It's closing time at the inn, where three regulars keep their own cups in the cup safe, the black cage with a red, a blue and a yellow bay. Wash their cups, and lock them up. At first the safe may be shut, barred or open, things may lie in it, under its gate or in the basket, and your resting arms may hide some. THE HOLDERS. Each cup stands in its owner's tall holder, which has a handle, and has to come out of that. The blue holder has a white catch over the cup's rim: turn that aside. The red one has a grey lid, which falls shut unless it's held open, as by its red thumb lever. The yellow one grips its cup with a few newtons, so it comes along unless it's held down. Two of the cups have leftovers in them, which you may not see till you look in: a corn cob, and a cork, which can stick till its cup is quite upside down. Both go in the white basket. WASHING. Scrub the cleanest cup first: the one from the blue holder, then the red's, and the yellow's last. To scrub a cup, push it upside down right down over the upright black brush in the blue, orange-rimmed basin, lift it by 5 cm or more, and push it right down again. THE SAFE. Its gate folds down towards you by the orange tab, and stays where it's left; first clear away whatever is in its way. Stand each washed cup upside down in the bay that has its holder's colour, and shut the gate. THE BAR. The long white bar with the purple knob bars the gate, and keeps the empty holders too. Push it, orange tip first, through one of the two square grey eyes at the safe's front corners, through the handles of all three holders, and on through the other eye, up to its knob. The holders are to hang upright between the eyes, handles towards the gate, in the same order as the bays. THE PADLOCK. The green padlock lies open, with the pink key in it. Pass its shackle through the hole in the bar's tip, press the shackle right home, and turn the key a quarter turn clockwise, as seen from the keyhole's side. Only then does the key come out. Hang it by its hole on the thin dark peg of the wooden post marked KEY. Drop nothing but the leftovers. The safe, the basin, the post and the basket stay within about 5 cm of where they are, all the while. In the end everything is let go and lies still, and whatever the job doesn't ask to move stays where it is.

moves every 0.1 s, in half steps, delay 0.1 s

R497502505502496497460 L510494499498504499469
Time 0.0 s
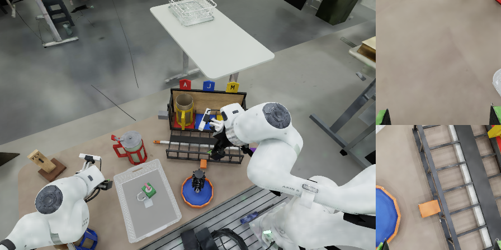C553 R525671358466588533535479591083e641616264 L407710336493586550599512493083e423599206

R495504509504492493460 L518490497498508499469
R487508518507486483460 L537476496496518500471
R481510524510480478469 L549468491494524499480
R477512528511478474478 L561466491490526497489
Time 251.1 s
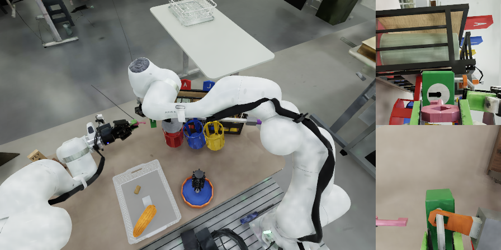C553 R460691405497598517598500519021e571623344 L440698403586500551502400497032e403634270

R500486493500500500505 L443496467487490518490
R504468493 L446498462484488523490
R505442491 L455498467484488523490
R504432489 L462500471486490520490
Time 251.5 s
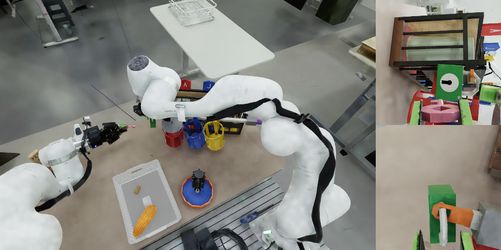C553 R460685404497598518598500519030e571622343 L426698396580519557517402508032e404625262

R501436491 L468504475490492517490
R500438493 L464502474490492517490
R498436496 L461502472487490518490
R498436496 L464500474487490518490
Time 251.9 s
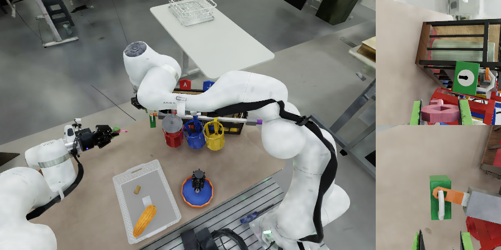C553 R461673403497598518598500519030e570622341 L419698391574531559527405516032e406618256

R497452498 L460500470488490521490
R497464501 L451502465484488523490
R497482501 L443500460482486527490
R498492499 L445498459482486527490
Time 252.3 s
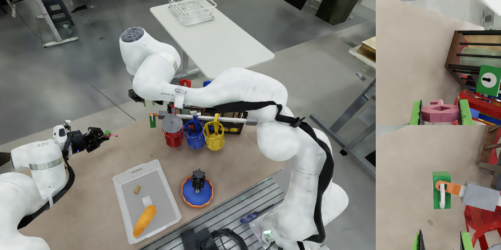C553 R461662403497599517598500519030e567623340 L407698384561551561542414530032e410612248

L447502460482486527490
L446504462483488525490
L444502461483488525490
L444500461482486527490
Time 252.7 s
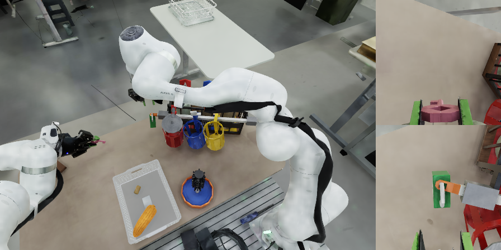C553 R460663403497599517598500519030e566624340 L395699376544568558553428544032e413608240

L445500459482486527490
L447498460482486527490
L443502460482486527490
L443500462484486528490
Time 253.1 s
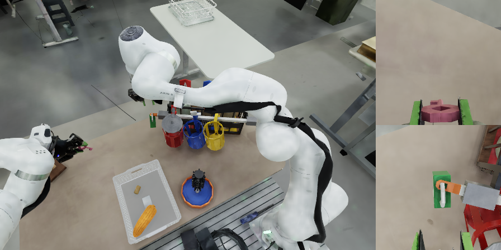C553 R460663403497598517598500519030e566624340 L384698369526581553560444557032e414605235

L446502462483486525490
L444504461482486527490
L443504460482486527490
L444504461484486528490
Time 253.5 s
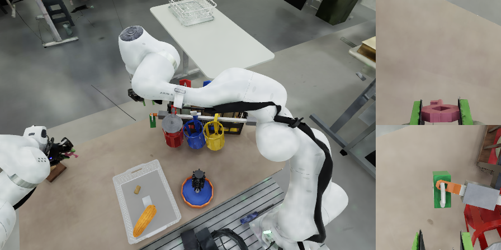C553 R460663403497598517598500519030e566624340 L371699360502591542563466570032e415604231

L446504462485488526490
L452502467487488522490
L467500476491492516490
L474502480490494513490
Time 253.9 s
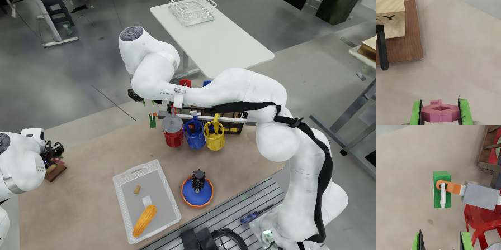C553 R460663403497598517598500519030e566624340 L361700354485593534561482577032e414603229

L480502483493494512490
L480500486494494510490
L485500489495496509490
L485500489496498507490
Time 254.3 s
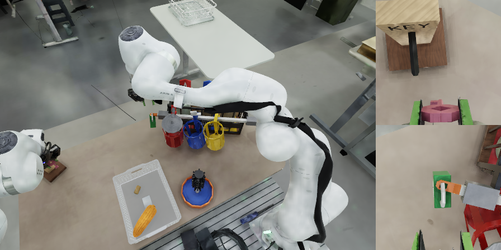C553 R460663403497598517598500519030e566624340 L357701351477593528559491580032e414603229

L490498494497498505490
L492498493498498503490
L491500492497498505490
L488500493497498505490
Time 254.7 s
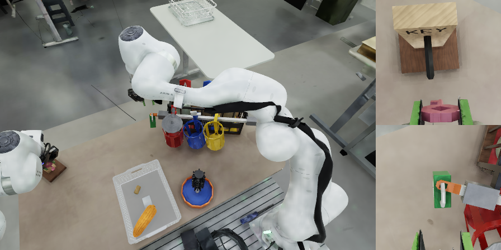C553 R460663403497598517598500519030e566624340 L354701349473593525558495582032e414603229

L492500493497498505490
hold
hold
hold
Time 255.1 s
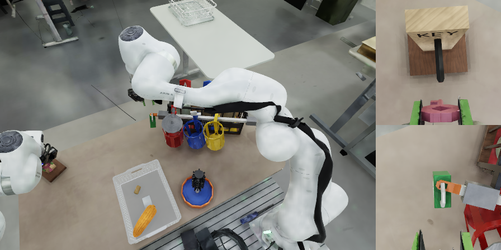C553 R460663403497598517598500519030e566624340 L353701348470593523557498582032e414603229

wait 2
L498500503498498499490
L494500506497498498490
L486502513493496496490
L481504517492496493490
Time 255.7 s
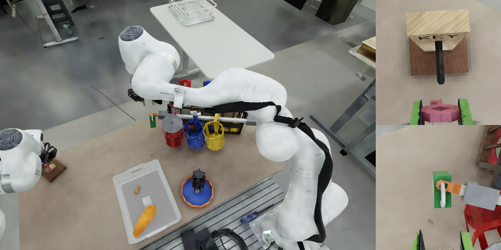C553 R460663403497598517598500519030e566624340 L352701349471593521556498583032e414604230

L478506517493496496490
L481506517
L483506513
L482506511
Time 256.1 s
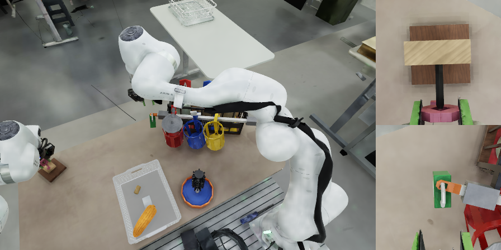C553 R460663403497598517598500519030e566624340 L348702352472594517554501584032e412606236

L489504507
L492504509
L491504511
L488506509
